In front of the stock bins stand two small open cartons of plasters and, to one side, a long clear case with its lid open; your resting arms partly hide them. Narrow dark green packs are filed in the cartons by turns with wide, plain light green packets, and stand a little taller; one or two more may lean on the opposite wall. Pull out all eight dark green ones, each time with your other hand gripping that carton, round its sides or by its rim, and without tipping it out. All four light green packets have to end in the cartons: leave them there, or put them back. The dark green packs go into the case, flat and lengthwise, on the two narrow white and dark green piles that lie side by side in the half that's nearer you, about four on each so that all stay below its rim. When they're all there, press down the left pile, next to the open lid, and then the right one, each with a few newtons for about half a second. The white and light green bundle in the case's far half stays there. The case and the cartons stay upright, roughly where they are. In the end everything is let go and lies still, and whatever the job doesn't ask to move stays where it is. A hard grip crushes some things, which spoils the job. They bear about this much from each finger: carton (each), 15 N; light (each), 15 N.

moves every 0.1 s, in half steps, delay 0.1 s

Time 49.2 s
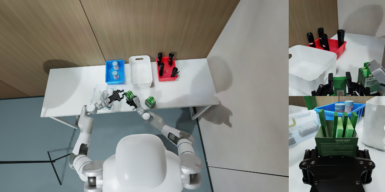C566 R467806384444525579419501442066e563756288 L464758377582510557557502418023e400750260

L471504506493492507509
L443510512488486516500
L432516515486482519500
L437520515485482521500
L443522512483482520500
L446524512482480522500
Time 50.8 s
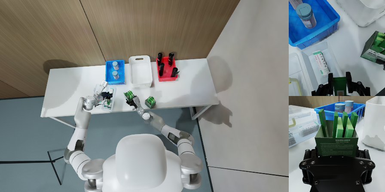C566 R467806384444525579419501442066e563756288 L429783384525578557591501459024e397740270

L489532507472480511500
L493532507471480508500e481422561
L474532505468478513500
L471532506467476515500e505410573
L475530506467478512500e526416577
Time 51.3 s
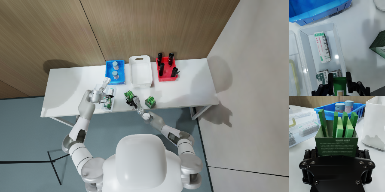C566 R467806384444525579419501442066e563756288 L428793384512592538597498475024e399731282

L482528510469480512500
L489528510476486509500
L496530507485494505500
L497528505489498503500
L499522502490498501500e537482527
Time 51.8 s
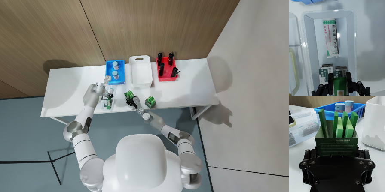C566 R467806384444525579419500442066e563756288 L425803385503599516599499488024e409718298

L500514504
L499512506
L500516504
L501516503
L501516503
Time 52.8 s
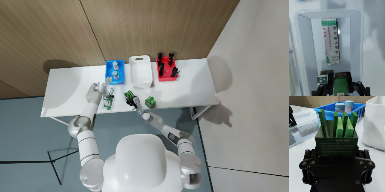C566 R467806384444525579419500442066e563756288 L425808386502599514599500489024e417715302

hold
L502498501500500500514
L502496501500500500510
L500470500504504500506
L501444498507506500500
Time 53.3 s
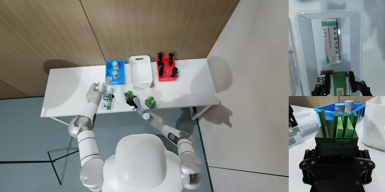C566 R467806384444525579419500442066e563756288 L426806386502599515599500488034e414713301

L505438499518510497500
L517448499525516494500e422462459
L521462492526520492500e430464457
L519466493526520495500
L527476491526518495500
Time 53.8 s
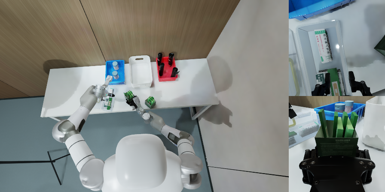C566 R467806384444525579419500442066e563756288 L430794386509593535597500474034e398707292

L530480490526518492500
L531486488525520490500
L527490491525520490500
L528496489526520488500
L530496490524520487500
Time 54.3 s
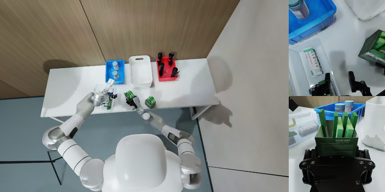C566 R467806384444525579419500442066e563756288 L438789386524581553591501458034e389707284

L525500490523520486500
L526500492524520487500
L524506491524520484500
L526506492523522481500
L519508495522520483500
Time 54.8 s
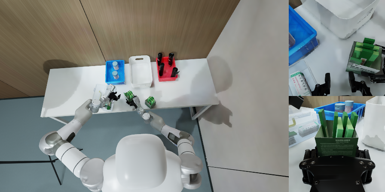C566 R467806384444525579419500442066e563756288 L448786385549559564579501439034e386711278

L520508498520520482500
L524510498521522480500
L523510500522522479500
L522512502519520476500
L521512504519520476500
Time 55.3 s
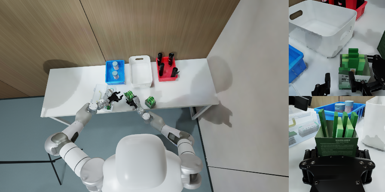C566 R467806384444525579419500442066e563756288 L453786385569536563567502426034e389718279

L519514507512514484500
L516516508505506491500
L515508507505504491500
L513508506504504493500
L513510506504504493500
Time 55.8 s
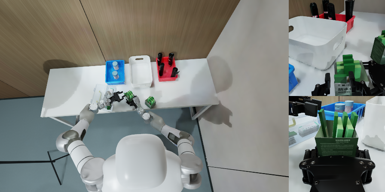C566 R467806384444525579419500442066e563756288 L458788387579521557559502419034e399728284

L512506507504506493500
L510508506503504495500
L506502506
L503502499
hold
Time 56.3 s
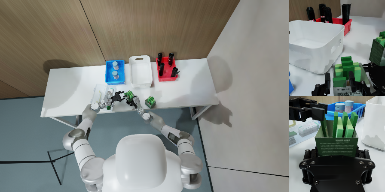C566 R467806384444525579419500442066e563756288 L460789388581517555556502417034e404732287

hold
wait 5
L499500502498500499492
L496500502498498499492
L499500502500498500484
L500500500500500500484
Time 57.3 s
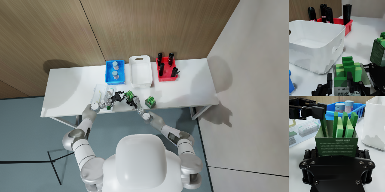C566 R467806384444525579419500442066e563756288 L460789388581517556557501418026e403731286

L498468496500502500486
L496438495500502500492
L489402498502500501492
L490386494502500501492
L487378494
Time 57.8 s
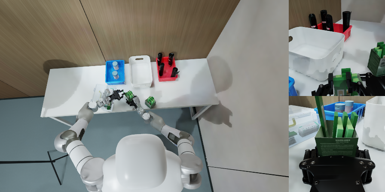C566 R467806384444525579419500442066e563756288 L459773387581517556557501418023e394723282

L489382495
L494426499
L497470501e492498490
Le499508495
hold
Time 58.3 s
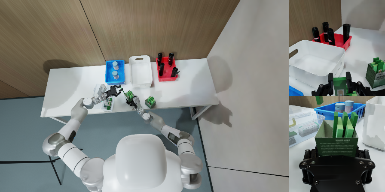C566 R467806384444525579419500442066e563756288 L458758386581517556557502418023e387714278

hold
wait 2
L476506502493494507509
L454510502489486514500
L440516503486482519500
L442524500485480521500
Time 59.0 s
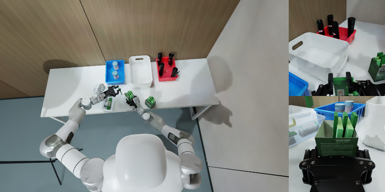C566 R467806384444525579419500442066e563756288 L450761386575528560563500422024e384712275

L445526502482478522500
L451530500480478521500
L457528502480480521500
L461530499479480520500
L464528501480478518500
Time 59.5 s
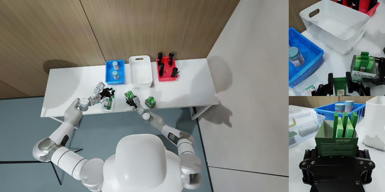C566 R467806384444525579419500442066e563756288 L437770387554553566577501437024e381707271

L467530501478478517500
L469530500475478518500
L473530502473478517500
L477528503474478515500
L477530503473478514500
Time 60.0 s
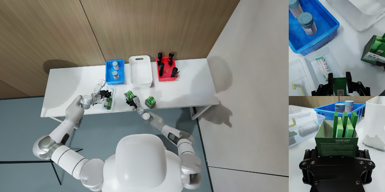C566 R467806384444525579419500442066e563756288 L428779386530575559589500455024e383705275

L481528505474478512500
L481526507474478512500e532516540
L484528504473480509500e537516544
L487534502470478507500
L485534502470478507500
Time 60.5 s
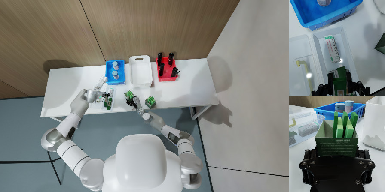C566 R467806384444525579419500442066e563756288 L422787386512590543596500472024e390707284

L490530508471478506500
L490542505471482506500
L497548505472488504500
L497538501479492504500e569496549
L502528508492496502500e547494531
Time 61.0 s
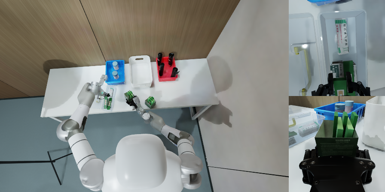C566 R467806384444525579419500442066e563756288 L419799385504599517599498488024e406710298

L496524514
L499524509
L501524503
L501520503
L501518503
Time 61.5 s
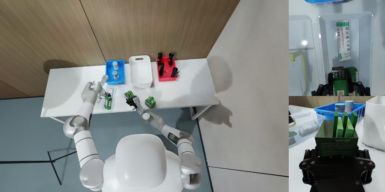C566 R467806384444525579419500442066e563756288 L419803387503599517599499489024e413711302

L501518503
L500518500
L500518500e518500509
L500514500e516496508
L496502502
